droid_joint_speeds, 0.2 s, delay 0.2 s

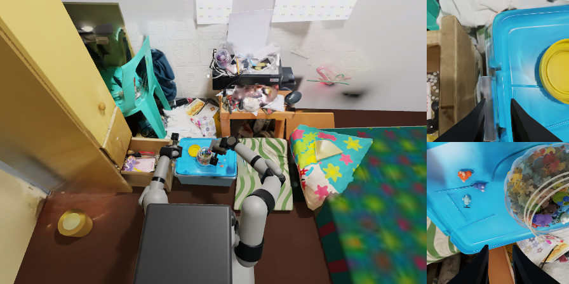R joints -47 23 -55 -78 -59 -26 -61, 535 -41 138, 28 6 -96, 28 95 14, 23. L joints -12 17 -8 -88 22 58 3, 573 220 71, 56 -5 -83, -11 -99 -1, 24. Camera -166 -32 1327, 54 1 -84, 3 -100 0

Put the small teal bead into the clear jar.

[0.16, -0.23, -0.06, 0.44, -0.65, -0.03, 0.38, 0.63, 0.00, 0.00, 0.00, 0.01, -0.01, -0.01, -0.01, 0.73]
